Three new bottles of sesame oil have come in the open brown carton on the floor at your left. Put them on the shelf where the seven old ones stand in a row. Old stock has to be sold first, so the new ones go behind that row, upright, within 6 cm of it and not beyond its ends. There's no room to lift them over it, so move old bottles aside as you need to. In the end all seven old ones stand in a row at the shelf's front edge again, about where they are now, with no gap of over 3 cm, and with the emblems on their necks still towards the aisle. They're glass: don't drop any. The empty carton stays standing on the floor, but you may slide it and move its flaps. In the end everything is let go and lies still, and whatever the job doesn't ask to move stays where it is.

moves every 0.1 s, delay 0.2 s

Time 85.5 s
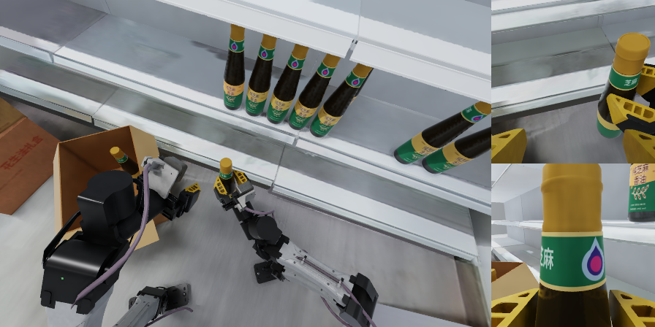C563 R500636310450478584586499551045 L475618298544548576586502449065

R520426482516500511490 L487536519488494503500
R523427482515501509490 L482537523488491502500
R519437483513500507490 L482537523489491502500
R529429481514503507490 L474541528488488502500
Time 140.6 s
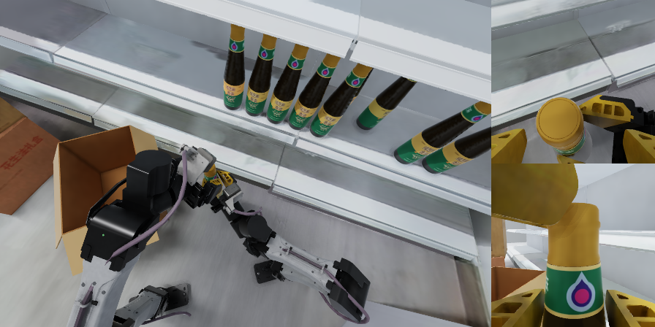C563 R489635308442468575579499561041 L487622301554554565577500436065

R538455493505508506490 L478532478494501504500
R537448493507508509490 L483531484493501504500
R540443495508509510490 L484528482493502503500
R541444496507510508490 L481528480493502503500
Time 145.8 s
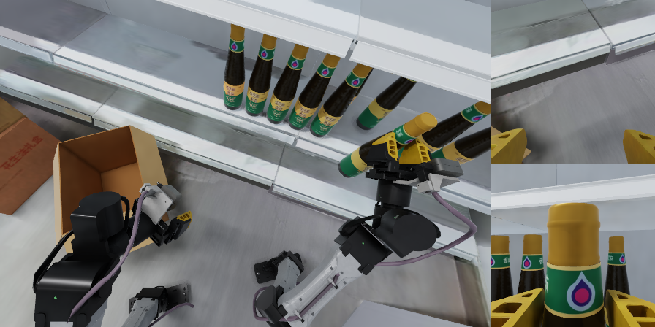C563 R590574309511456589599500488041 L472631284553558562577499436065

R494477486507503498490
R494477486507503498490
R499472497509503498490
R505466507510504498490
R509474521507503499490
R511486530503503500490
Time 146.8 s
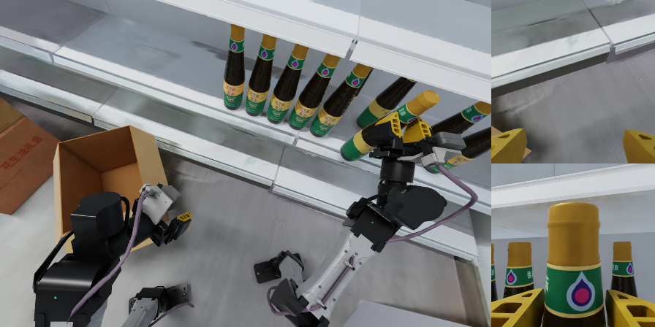C563 R594572322510456589599502490041 L472631284553558562577499436065

R506480522504502497490
R507479526504502498490
R507477528503501498490
R506479529502501498490
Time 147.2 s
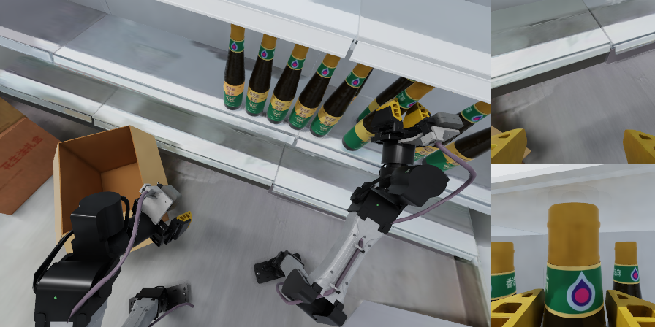C563 R597570333508457590600501491041 L472631284553558562577499436065

R504479529502500497490
R501479525503500497490
R498485521503500497490
R496490517503501498490
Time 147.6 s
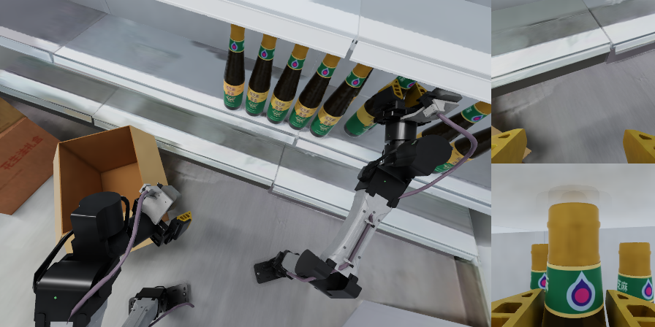C563 R601569347506460592600501494041 L472631284553558562577499436065

R497497511502502498490
R498499506501502498490
R500500501501502498490
R499497499
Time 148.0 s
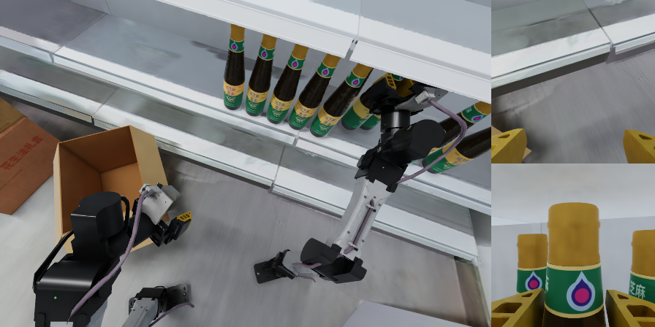C563 R602572355505463593600501495041 L472631284553558562577499436065

R499501501500502499490
R500504502
R501506503499501500490
R501508505
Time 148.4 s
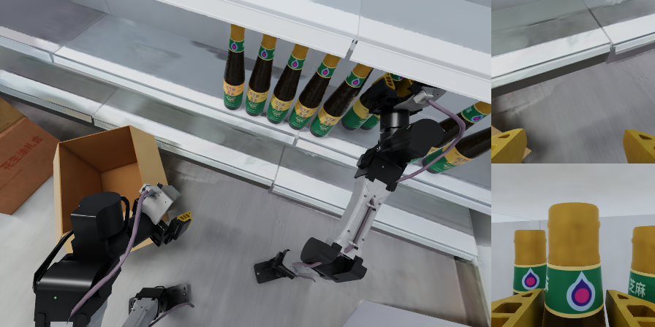C563 R602573355505463593600500494041 L472631284553558562577499436065

R501507504499501500490
R501507504
R501506504499501500490
R500506503
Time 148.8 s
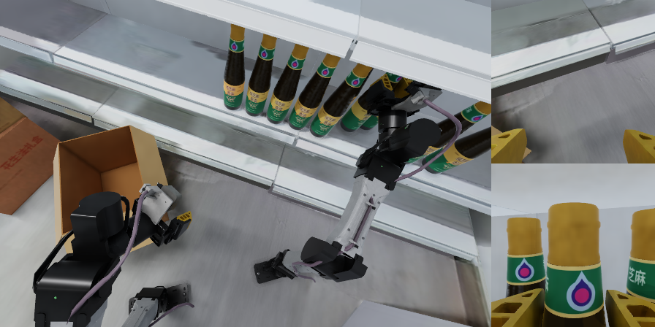C563 R603575356506465594600501494041 L472631284553558562577499436065

R500505503
R500505503
R500505503
R500506503
R500506503
R501505503
R501505503
R501505503
R501505503
R501505503
R500505503
R501505503
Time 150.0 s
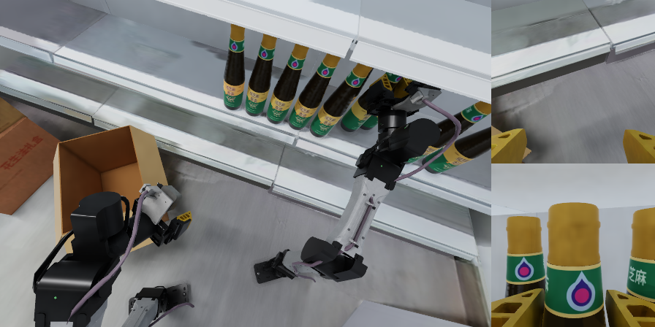C563 R603575356506465594600500494041 L472631284553558562577499436065

R501505502
R500505502
R500505502
R500505502
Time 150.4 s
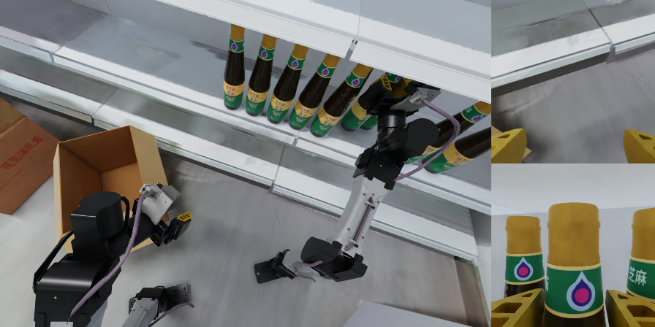C563 R603575357507465593600500493041 L472631284553558562577499436065

R500505502
R500505502
R500505502
R500505502
R500504502
R500504502
R501504502
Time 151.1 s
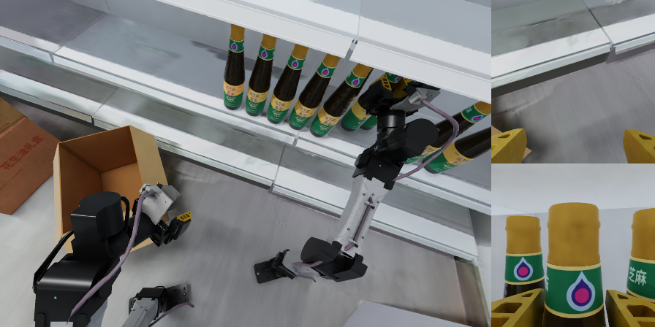C563 R603575357507464593600500493041 L472631284553558562577499436065

R500504502
R500502501498499501515
R500501500498500501515
R500500500498500500513
R499497499
R497496484
R496496469
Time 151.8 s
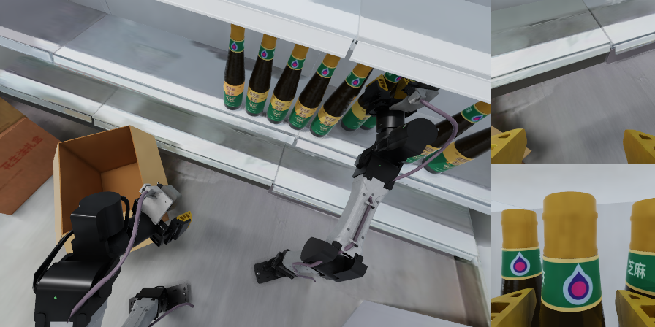C563 R603576357508466594600501492054 L472631284553558562577499436065

R494495470
R493495464501500499500
R491503463499501500500
R492508462
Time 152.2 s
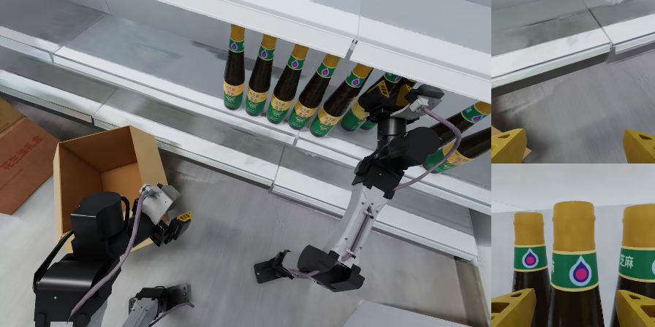C563 R601576349509466594600500491054 L472631284553558562577499436065

R491504459499501500500
R491502458499501500500
R492501459499501500500
R506501463499501501500
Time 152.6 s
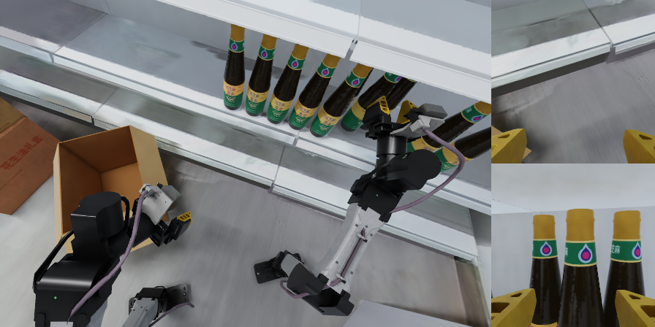C563 R598577335513466593599500487054 L472631284553558562577499436065

R520502468498502501500
R527506476497501502500
R531508486497500502500
R534506491498499502500
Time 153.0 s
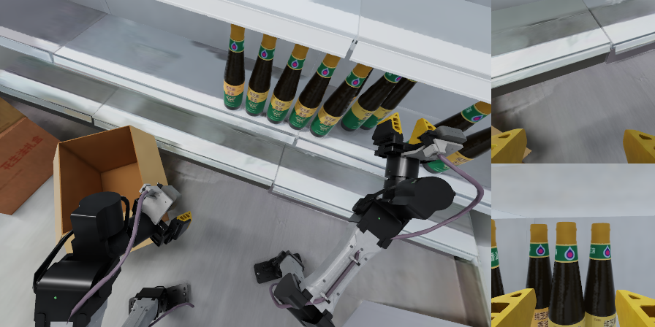C563 R604576322520465592598499479054 L472631284553558562577499436065

R539506494498499502500
R543507496497500503500
R541503494498500502500
R535496492499500500500
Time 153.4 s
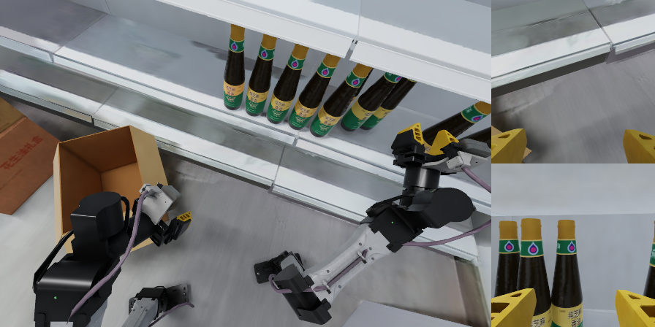C563 R617579318524467591597501474054 L472631284553558562577499436065

R522492493
R518493494500499499500
R516493494
R518494494500500499500
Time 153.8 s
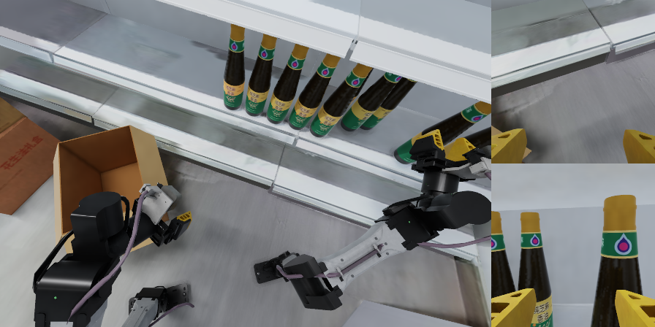C563 R628579316527467590596502472054 L472631284553558562577499436065

R517495495
R514495496
R511494496499499499500
R510494496
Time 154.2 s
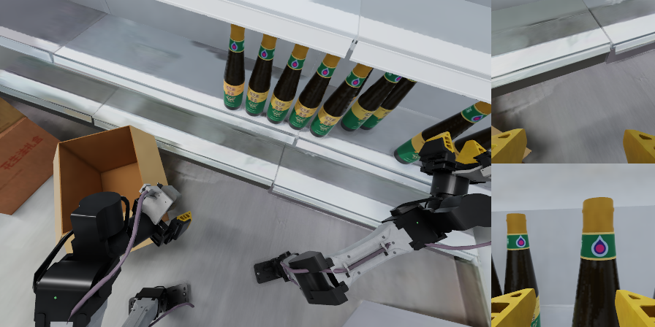C563 R633579315529467590595502470054 L472631284553558562577499436065

R510494496499500499500
R511496496
R511497497
R508497497
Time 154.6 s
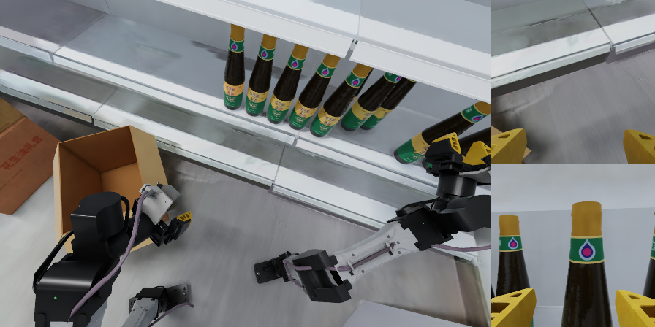C563 R635578314529467590595501469054 L472631284553558562577499436065

R505496498
R503495498
R503495498
R503496498
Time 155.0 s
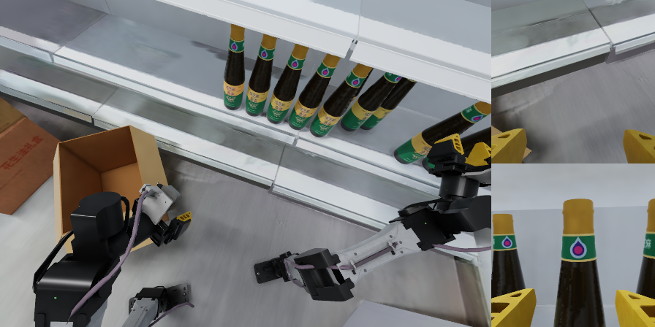C563 R637579314530467590595501469054 L472631284553558562577499436065

R503496498
R503496498
R503496498
R503496498
R503497499
R501498500
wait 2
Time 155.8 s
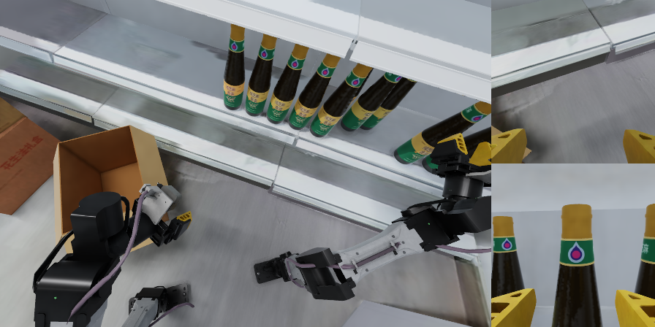C563 R638578313529467590595501470054 L472631284553558562577499436065

hold
hold
hold
hold
hold
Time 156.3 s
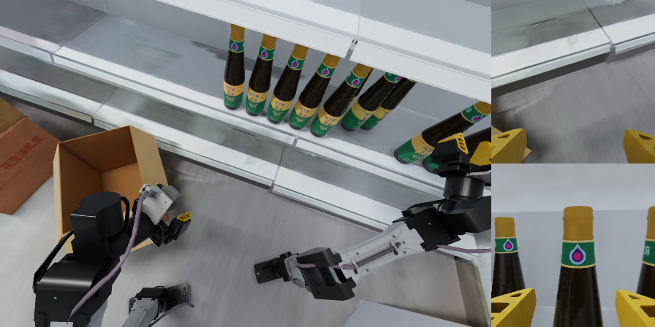C563 R637577313528467590595500470054 L472631284553558562577499436065

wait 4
R504500512500500500507
R507500522500500500507
R510500528
R508500523
R506498518501503498500
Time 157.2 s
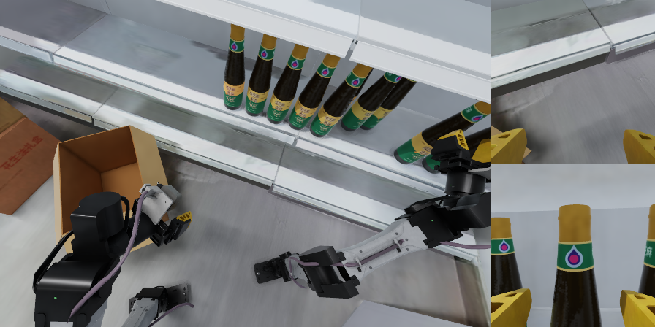C563 R640578318528469591596502472061 L472631284553558562577499436065

R503496515501503497500
R502496515501502497500
R503498514
R503500513
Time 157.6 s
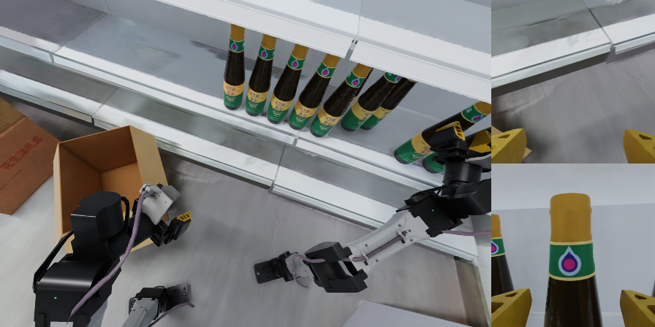C563 R641577323528468591596502471061 L472631284553558562577499436065

R503500512
R502499512
R501499512
R500499510
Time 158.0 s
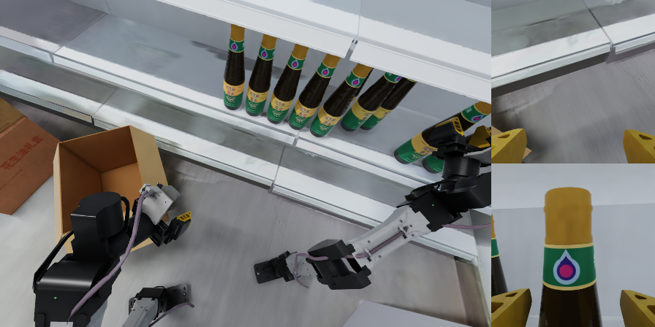C563 R643578326528468590596502471061 L472631284553558562577499436065

R500500507
R500499505
R499499504
R499499504
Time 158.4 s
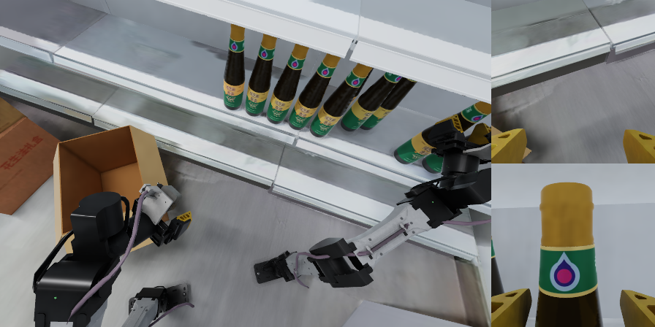C563 R643578328528468590596501470061 L472631284553558562577499436065

R499500504
R498500504
R498500504
R499500504
R498500504
R498500504
R499500504
R499500504
R498500505
R498500504
R498500504
R498500504
R498500504
R498500504
R499500504
R500500502
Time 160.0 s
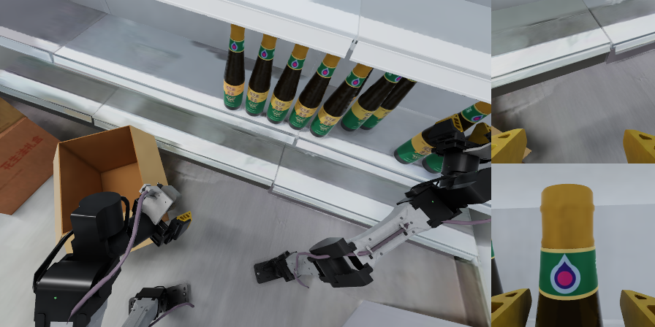C563 R643577328528468590595501470061 L472631284553558562577499436065

hold
hold
hold
R500501501500500501460
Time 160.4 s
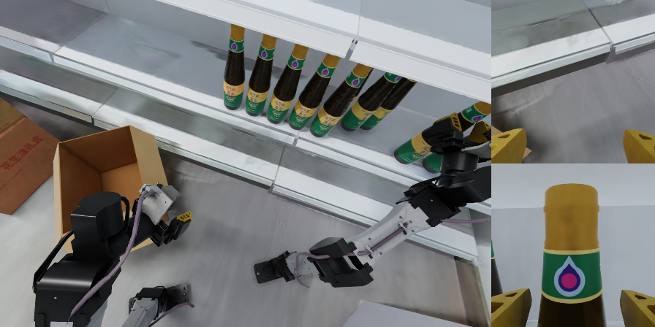C563 R643577328529467590595500470061 L472631284553558562577499436065

R500501501500500501460
R501501501500500500460
R501501500500500501460
R500501500500500501460
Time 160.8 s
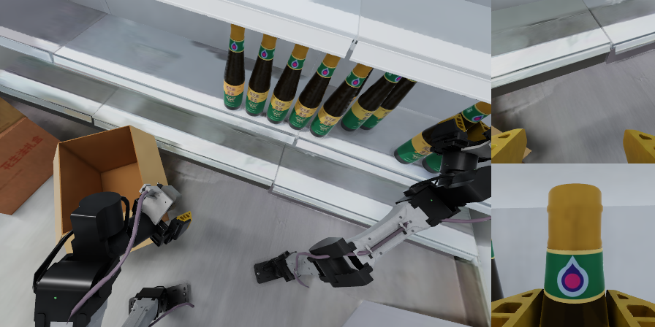C563 R643577329529467590595500470041 L472631284553558562577499436065

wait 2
R493488497502501499490
R486474494503501497490
R472470491504501496490
R458467489506500494490
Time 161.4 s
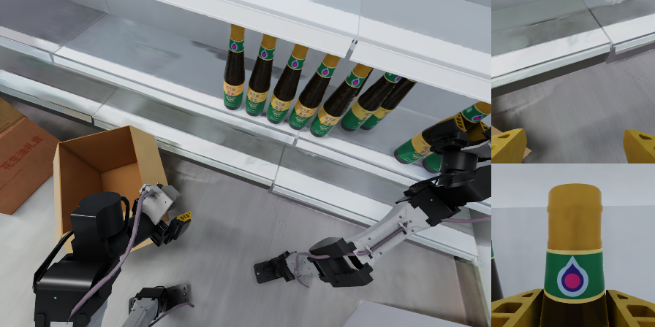C563 R643577329530469590595501469041 L472631284553558562577499436065

R450464486507501492490
R440464485507501492490
R436464484507502492490
R435465484508503492490
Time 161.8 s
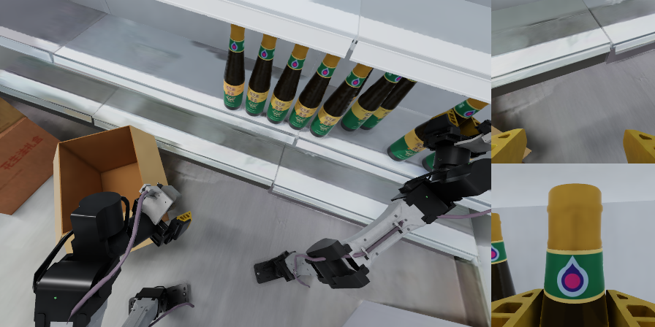C563 R635577332529470591596503471041 L472631284553558562577499436065

R452466481508504492490
R456468482508505492490
R456473486508505494490
R450476490508504495490
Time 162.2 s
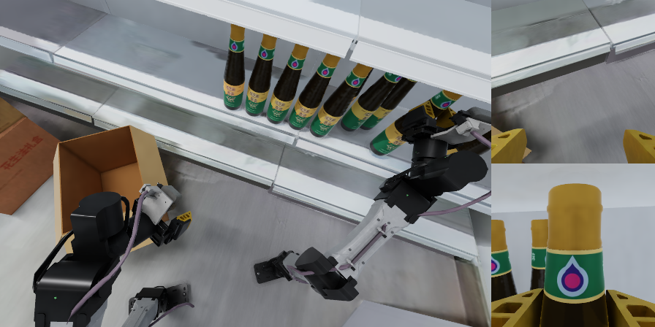C563 R620574334527469591596501473041 L472631284553558562577499436065

R460474485508504494490
R461471482509505494490
R459472482509506494490
R454474485509505495490
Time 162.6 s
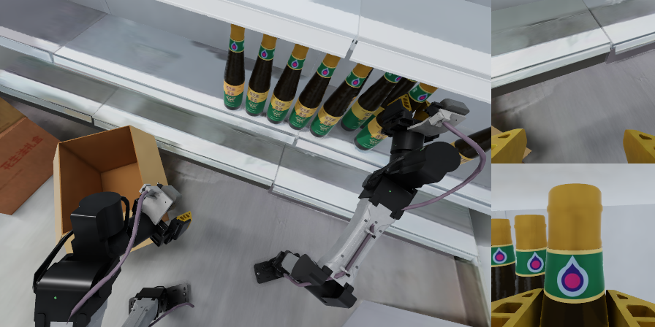C563 R609575339526470592596502473041 L472631284553558562577499436065

R459480486508504496490
R472483485508505496490
R481486484507506497490
R488482481508505497490
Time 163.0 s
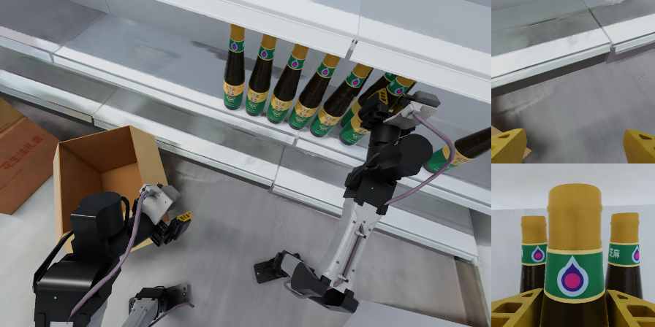C563 R596577343526471592596501474041 L472631284553558562577499436065

R492484481507503497490
R495488483506502498490
R495491485505501498490
R496493488503501498490
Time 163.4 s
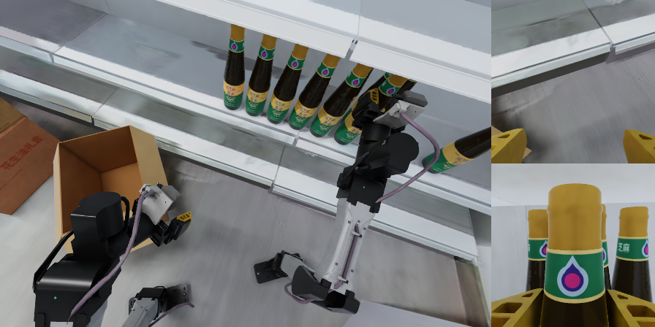C563 R595577344529470591595501470041 L472631284553558562577499436065

R496495490503500498490
R497498491502500498490
R497500492
R497501494501500499490
